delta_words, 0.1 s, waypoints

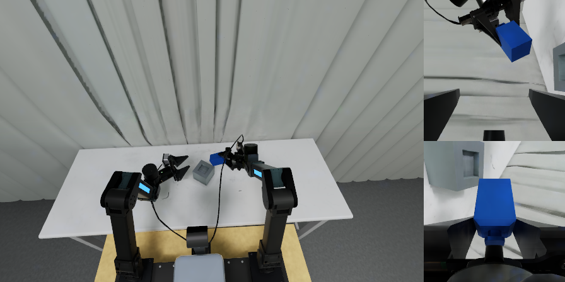R 48 826 571, -74 45 50, -43 -89 16, 46. L -123 793 517, 82 1 57, 0 100 -2, 84. Camera 1002, 0 77 64, 100 0 0

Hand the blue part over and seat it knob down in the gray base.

R left 48 up 29 near 5 tipaway 5 ccw 4 tipleft 16 close 13 L right 0 tipleft 1
